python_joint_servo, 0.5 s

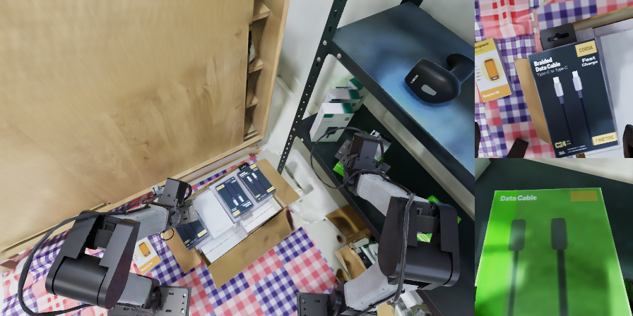R joints -6 101 52 8 25 21, 436 -368 475, 63 -49 -61, -62 -78 0, 97. L joints -10 91 27 -12 -10 -32, 245 234 354, 27 13 -95, 39 -92 -1, 98. Camera -8 31 1226, 49 1 -87, 4 -100 2
right.servo_j([-0.104, 1.769, 0.908, 0.131, 0.436, 0.368])
right.gripper.move(0.097)
left.servo_j([-0.183, 1.583, 0.465, -0.201, -0.173, -0.563])
left.gripper.move(0.098)

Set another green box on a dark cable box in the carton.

right.servo_j([-0.104, 1.768, 0.908, 0.115, 0.450, 0.385])
right.gripper.move(0.067)
